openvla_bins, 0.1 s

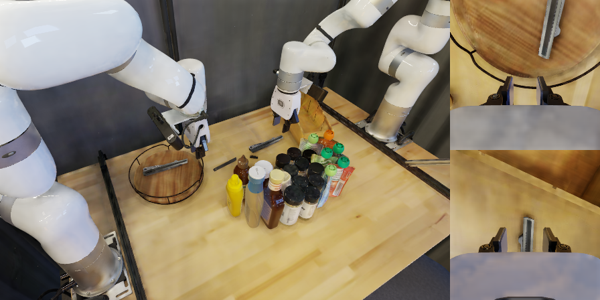R 212 -92 990, 0 72 70, 56 58 -59, 43. L -89 5 861, 0 71 70, -53 -60 61, 28. Camera 690, 0 -72 -70

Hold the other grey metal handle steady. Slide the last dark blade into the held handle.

128 128 128 128 128 128 127 140 130 128 128 125 126 82
